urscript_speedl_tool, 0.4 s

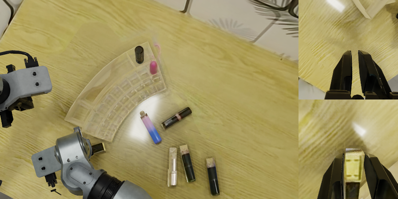R -169 725 -3, -16 99 -5, -32 -1 95, 21. L -256 626 100, 15 99 -4, 31 -9 -94, 9. Camera 746, -1 99 17, 100 1 0

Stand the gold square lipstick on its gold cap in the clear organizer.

speedl(in_tool([-0.008, -0.033, -0.055, -0.29, -0.18, -0.80]), a=5) # right
rq_move(225) # right
speedl(in_tool([0.009, 0.009, 0.000, -0.06, 0.02, -0.02]), a=5) # left
rq_move(229) # left
